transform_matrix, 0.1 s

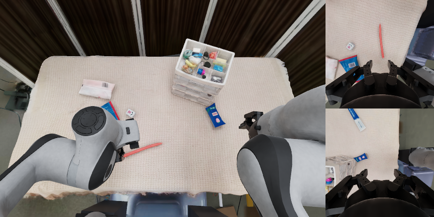R 336 -253 307, 1 1 -100, -100 3 -1, 85. L 325 155 163, 0 0 -100, -96 -27 0, 50. Camera 228 3 842, 36 0 -93, 5 -100 2
right matrix: -0.027 -1.000 0.013 0.336 -1.000 0.027 0.011 -0.253 -0.011 -0.013 -1.000 0.307; gripper: 0.085
left matrix: 0.272 -0.962 -0.004 0.325 -0.962 -0.272 0.005 0.155 -0.006 0.002 -1.000 0.163; gripper: 0.050

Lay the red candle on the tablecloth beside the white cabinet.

left matrix: 0.307 -0.952 -0.004 0.325 -0.952 -0.307 0.002 0.139 -0.003 0.003 -1.000 0.138
